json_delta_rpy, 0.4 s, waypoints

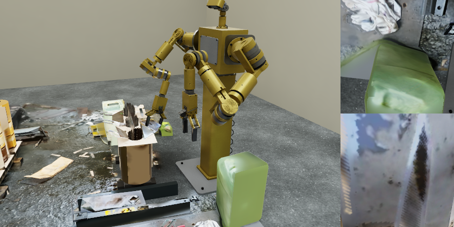R 358 -160 359, 34 8 -94, 91 23 34, 91. L 359 476 558, -2 1 -100, 1 -100 -1, 91. Camera 896 1678 1161, -32 -88 -34, -94 34 0

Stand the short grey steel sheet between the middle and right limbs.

{"right": {"position": {"x": 0.5, "y": 0.2, "z": 2.2}, "grip": 0.69}, "left": {"position": {"x": -0.4, "y": -1.9, "z": -1.0}, "rotation": {"roll": -0.1, "pitch": 0.0, "yaw": 0.1}}}
